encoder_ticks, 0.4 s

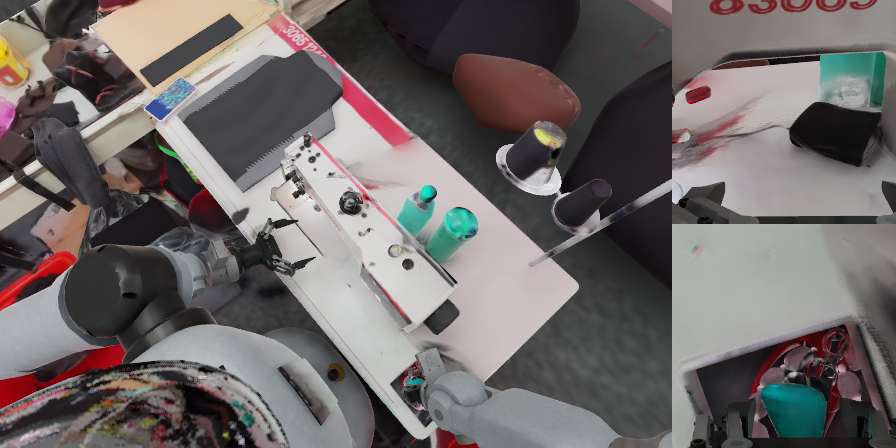R joints 31 70 -128 118 98 -19 22, 254 -148 38, 3 9 -100, 94 -34 0, 56. L joints 135 -70 -44 -119 -20 -14 12, 268 270 148, 91 -24 -35, -25 -97 0, 101. Camera 118 -10 1069, 23 27 -94, 76 -65 0
2404,2842,592,3394,3164,1837,2298,56,3584,1251,1552,689,1824,1889,2180,101

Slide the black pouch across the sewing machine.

2514,2815,599,3474,3194,1801,2278,56,3584,1251,1552,689,1824,1889,2180,101
